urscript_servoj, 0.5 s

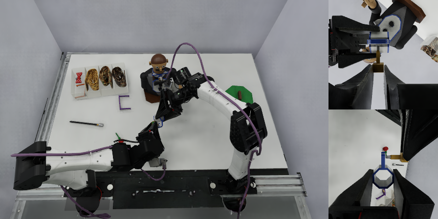R joints 30 105 85 -48 -47 30, 259 3 160, -15 75 -64, -11 63 77, 36. L joints -77 70 40 -10 -41 105, 207 31 179, 77 -41 -49, 1 77 -63, 16. Camera -170 17 962, 50 -3 -87, -2 -100 3
servoj([0.5296, 1.8412, 1.4879, -0.8324, -0.8134, 0.5153]) # right
rq_move(156) # right
servoj([-1.3426, 1.2237, 0.6963, -0.1660, -0.7230, 1.8265]) # left
rq_move(211) # left

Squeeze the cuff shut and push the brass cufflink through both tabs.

servoj([0.5296, 1.8412, 1.4879, -0.8337, -0.8123, 0.5153]) # right
rq_move(255) # right
servoj([-1.3407, 1.2636, 0.6905, -0.1217, -0.7244, 1.8299]) # left
rq_move(255) # left
